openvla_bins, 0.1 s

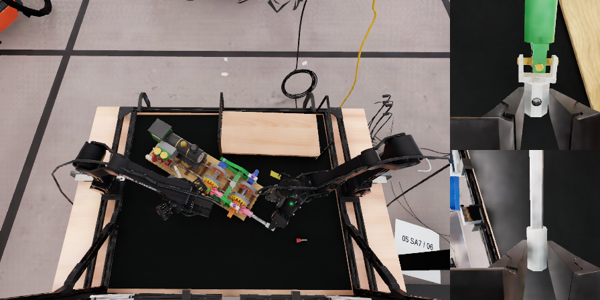R 163 266 957, -55 77 33, 34 -16 93, 15. L -150 181 989, -9 20 98, 80 -56 19, 18. Camera 1043, -1 -41 -91

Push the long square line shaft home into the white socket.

128 128 128 128 128 128 9 130 130 129 128 129 130 8
